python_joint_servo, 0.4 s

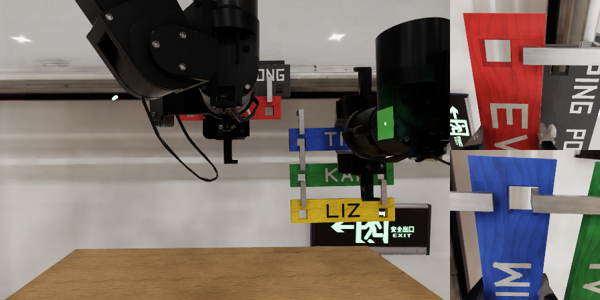R joints 25 103 26 75 27 89, 411 -190 123, 100 -2 -5, -5 -3 -100, 36. L joints -53 114 61 52 -53 -91, 406 -13 172, 100 0 -5, 5 0 100, 36. Camera -34 -12 114, 100 1 -2, 1 -100 -1
right.servo_j([0.441, 1.793, 0.459, 1.317, 0.467, 1.560])
right.gripper.move(0.036)
left.servo_j([-0.919, 1.992, 1.064, 0.905, -0.923, -1.585])
left.gripper.move(0.036)

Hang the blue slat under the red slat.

right.servo_j([0.352, 1.801, 0.414, 1.371, 0.372, 1.570])
right.gripper.move(0.022)
left.servo_j([-0.947, 2.061, 1.171, 0.854, -0.955, -1.596])
left.gripper.move(0.022)
